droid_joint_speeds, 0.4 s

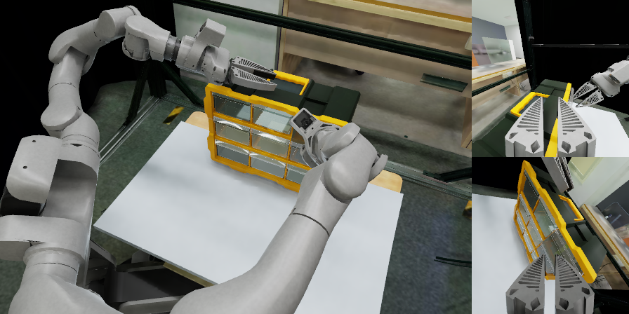R joints 48 -33 -101 -84 53 -5 57, 557 132 257, 12 72 -68, 77 37 52, 24. L joints 155 76 -130 -137 -138 45 39, 474 271 358, 93 -19 -33, -20 -98 0, 36. Camera 283 -462 897, 9 66 -74, 99 -14 0

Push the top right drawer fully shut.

[0.03, 0.08, -0.07, 0.09, 0.05, 0.05, -0.01, 0.78, 0.00, 0.00, 0.00, 0.00, 0.00, 0.00, 0.00, 0.69]
